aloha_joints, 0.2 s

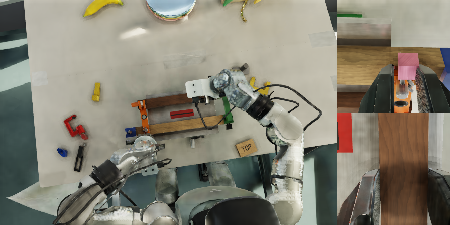R joints -89 -34 74 27 32 36 63, 338 -15 83, -1 42 -91, 100 4 1, 30. L joints -113 93 -115 -41 26 -21 -55, 216 169 106, 33 2 -94, -6 100 1, 13. Camera 176 101 833, 16 -2 -99, -10 -99 0
[-1.981, 1.619, -2.002, -0.708, 0.457, -0.362, -0.954, 0.16, -1.560, -0.600, 1.291, 0.474, 0.557, 0.621, 1.100, 0.37]

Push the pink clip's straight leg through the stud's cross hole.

[-1.981, 1.619, -2.001, -0.707, 0.455, -0.363, -0.954, 0.33, -1.560, -0.600, 1.291, 0.474, 0.557, 0.620, 1.100, 0.00]
